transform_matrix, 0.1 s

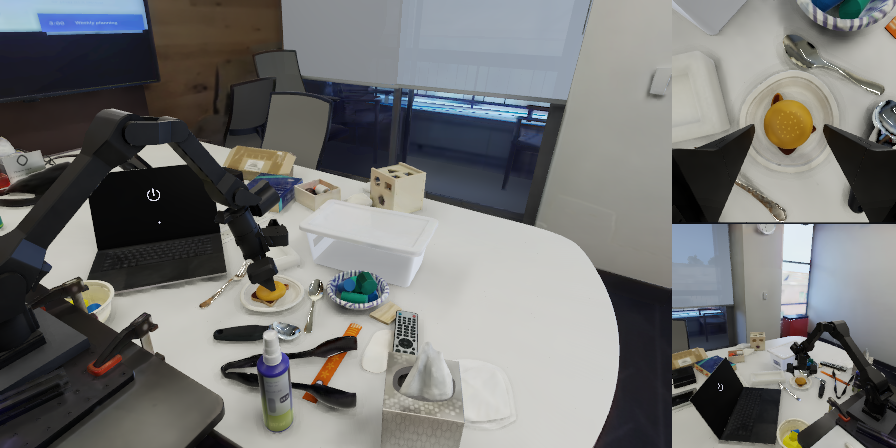R 471 -83 58, 23 -20 -95, -66 -75 0, 79. Camera -146 -633 616, 77 45 -45, 51 -86 0
matrix: 0.714 -0.662 0.228 0.471 -0.630 -0.749 -0.205 -0.083 0.307 0.003 -0.952 0.058; gripper: 0.079

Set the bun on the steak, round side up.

matrix: 0.715 -0.662 0.226 0.471 -0.630 -0.750 -0.204 -0.083 0.304 0.004 -0.953 0.061; gripper: 0.082
